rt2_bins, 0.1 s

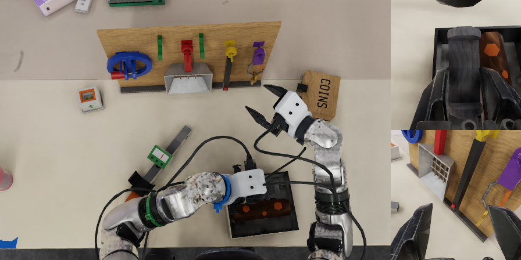R 386 -100 156, 65 71 -29, 76 -62 17, 55. L 209 -104 73, 10 -76 -64, -99 -12 -2, 28. Camera 72 33 959, 29 0 -96, 0 -100 0

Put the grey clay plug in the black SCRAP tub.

0 128 128 128 128 128 128 78 128 128 127 128 128 128 255
